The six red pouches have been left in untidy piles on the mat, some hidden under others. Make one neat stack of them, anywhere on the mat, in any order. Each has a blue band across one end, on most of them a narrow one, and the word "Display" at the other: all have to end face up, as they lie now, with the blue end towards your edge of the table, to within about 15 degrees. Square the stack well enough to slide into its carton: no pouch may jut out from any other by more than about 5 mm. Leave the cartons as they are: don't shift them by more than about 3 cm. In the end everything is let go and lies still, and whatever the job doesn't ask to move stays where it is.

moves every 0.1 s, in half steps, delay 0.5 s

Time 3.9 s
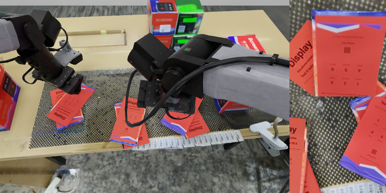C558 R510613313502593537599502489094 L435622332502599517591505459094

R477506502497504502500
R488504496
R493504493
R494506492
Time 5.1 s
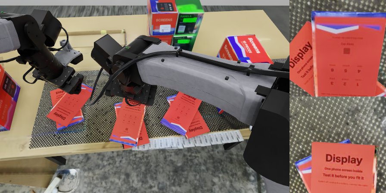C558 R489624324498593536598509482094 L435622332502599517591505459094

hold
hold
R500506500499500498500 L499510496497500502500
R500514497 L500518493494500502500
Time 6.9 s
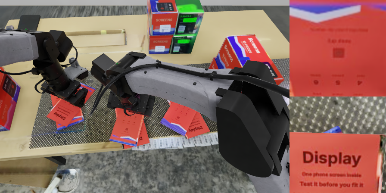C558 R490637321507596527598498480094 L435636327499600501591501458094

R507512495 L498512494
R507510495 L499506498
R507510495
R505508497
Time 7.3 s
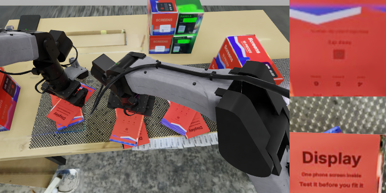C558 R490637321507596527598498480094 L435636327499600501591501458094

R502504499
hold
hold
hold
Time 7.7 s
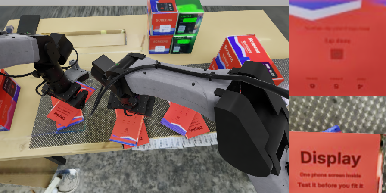C558 R490638320508596527598498480094 L435638326499600501591501458094

R498498501500500500482 L499500498500500500482
R498498501500500500482 L499500498500500500482
R498498501500500500490 L500500500500500500490
R498498501500500500495 L500500500500500500494
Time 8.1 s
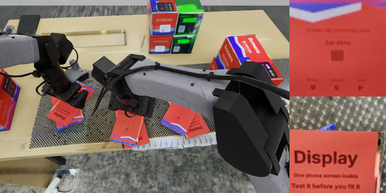C558 R491639320509596526598497480094 L435638326499600501591501458094

R500498503500500500495 L500500500500500500495
R498498501500500500495 L500500500500500500495
R498490504501500502505 L500488503503500500505
R498484504502500503500 L502476506507500500500
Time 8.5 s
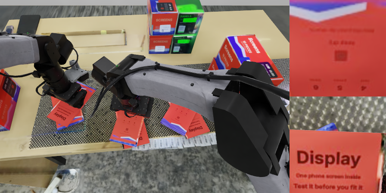C558 R491639320509596526598496480082 L435638326499600501591501458082

R495466506505500507500 L501458512513500498500
R490448507509500509500 L501440516518500497500
R490428510512500514500 L501440516518512497500
R486410512514500517500 L503444518516524499500
R496396515514498517500 L502458513511556502500
R504386517513496515500 L502466510507584503500
R541392527510490510500 L502468510508608504500
R575406538506484508500 L504470512506620505500
R616424551502476503500 L504476509505614504500
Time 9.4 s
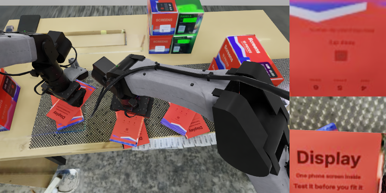C558 R491639320509596526598497480082 L435635326500600504589502455082

R642444557500472500500 L503482508503602505500
R639458559503466500500 L502494506500572503500
R628464557504460502500 L501508502495544503500
R608464554508458504500 L501512502494524502500
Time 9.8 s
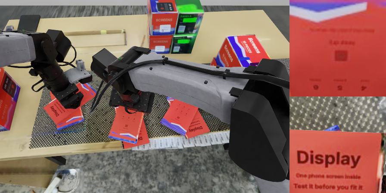C558 R492631321505596528598500482082 L435635326500600504566503425082

R597464555510458508500 L501510502494512502500
R565462545513466508500 L502498506498506501500
R538460534513472508500 L502492506
R510458525514478510500 L502492506
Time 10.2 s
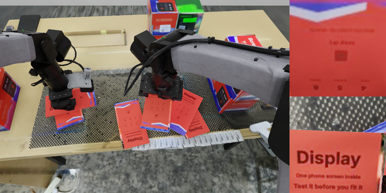C558 R516629328508597522599495489082 L434635326501600504527503404082

R497456517514484510500 L502492506
R495456513515490511500 L502492506
R495456513514492510500 L502492506
R495456513514494510500 L502492506
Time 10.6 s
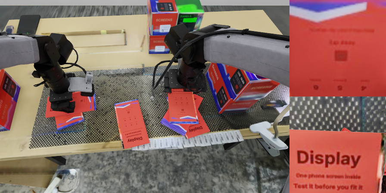C558 R532630333507598520600493501082 L434638325500600501521501402082

R495456513514494510500 L502494503
R496460512514496510500 L502494499
R500470510512498506500 L501498494
R501486509505500504500 L501498494
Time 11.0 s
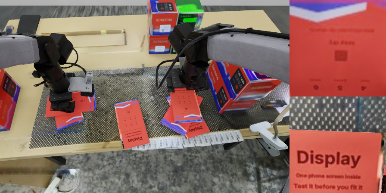C558 R534630335506598520599493508082 L434638326500600501520501402082

R503500505
R501506502
R500506500
R498504501
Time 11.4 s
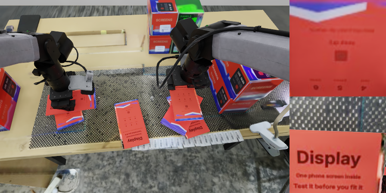C558 R533626336502597525599496510082 L434637327500600502520502402082

R500504500
R500504500
R500504500
R498504501
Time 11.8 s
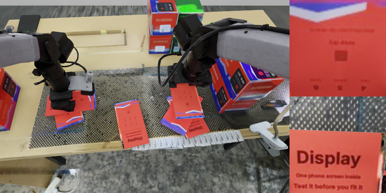C558 R533624337500596527599497510082 L434637326500600501520501402082

R498504501
R500504500
R500504500 L501500502500500500514
R500504500 L500500500500500500513
R498504501 L500500500500500500509
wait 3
L500492503502500499500
L501486504504500499500
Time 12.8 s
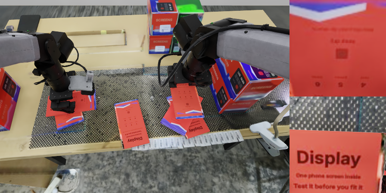C558 R533624337500596527599497510082 L434637326500600501520501402093

L501466509510500498500
L502448513515500497500
L503428518522500497500
L502410520528500495500
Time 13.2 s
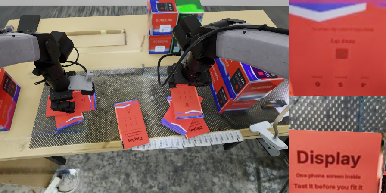C558 R533625337500596526599497510082 L434637326500600501520501402093

L511414512522508497500
L520430501516514499500
L554452477509540503500
L585464458506564505500
L614470440507588510500
L624480426507600510500
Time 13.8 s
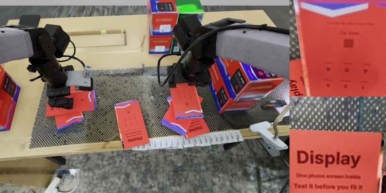C558 R533625337500596526599497510082 L435630328501600508519508402093

L623492421508606511500
L621496425510608510500
L622498434516608509500
L625498442518608505500
